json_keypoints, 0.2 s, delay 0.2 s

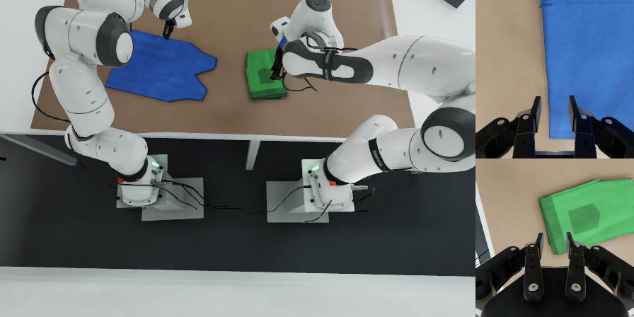R 325 -141 164, 3 21 -98, 99 -12 0, 36. L 592 314 47, 8 37 -93, -97 23 1, 36. Camera -266 -4 1055, 27 -1 -96, 2 -100 1
{"right": {"points": [321.4, -165.8, 281.2, 296.7, -137.4, 163.9, 352.4, -144.3, 163.9]}, "left": {"points": [582.7, 269.7, 157.8, 564.9, 320.1, 46.8, 619.7, 307.2, 46.4]}}

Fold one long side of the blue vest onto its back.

{"right": {"points": [321.3, -165.8, 281.2, 296.3, -137.3, 163.9, 352.5, -144.3, 163.9]}, "left": {"points": [590.9, 275.1, 138.9, 572.5, 325.3, 27.8, 627.8, 313.1, 27.5]}}
